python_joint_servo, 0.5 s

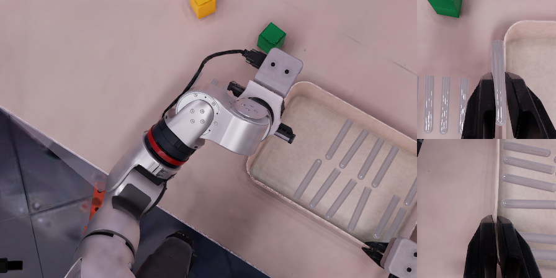R joints -25 -64 24 -2 25 0 70, 246 -128 43, 5 76 -65, 99 4 13, 4. L joints -51 24 -8 5 -107 70 84, 365 95 66, 57 -7 -82, -2 -100 7, 11. Camera 70 41 922, 22 13 -97, 49 -87 0
right.servo_j([-0.433, -1.122, 0.427, -0.038, 0.436, 0.001, 1.220])
right.gripper.move(0.004)
left.servo_j([-0.894, 0.413, -0.139, 0.084, -1.865, 1.226, 1.465])
left.gripper.move(0.011)

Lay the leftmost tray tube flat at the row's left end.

right.gripper.move(0.000)
left.servo_j([-0.744, 0.697, -0.030, 0.016, -1.824, 1.350, 1.132])
left.gripper.move(0.000)
